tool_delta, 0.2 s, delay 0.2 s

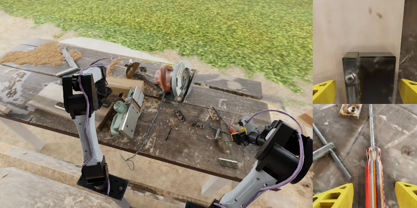R 418 753 418, -31 70 65, 90 -2 44, 46. L -311 735 613, -17 98 7, 36 0 93, 69. Camera 777, 0 78 63, 100 0 0

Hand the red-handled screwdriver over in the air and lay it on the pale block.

R492499502498497503499 L500500500500500500501
